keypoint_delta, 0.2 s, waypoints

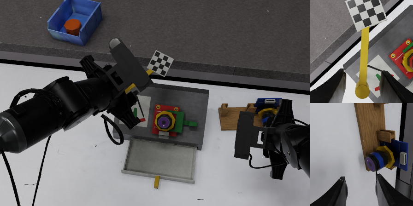R 256 645 372, 9 82 57, 13 -58 81, 31. L -59 544 430, 33 65 69, 60 41 -68, 38. Camera 758, 0 81 58, 100 0 0

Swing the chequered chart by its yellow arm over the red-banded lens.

R498500500504496504502501497 L501502503504494504508498498
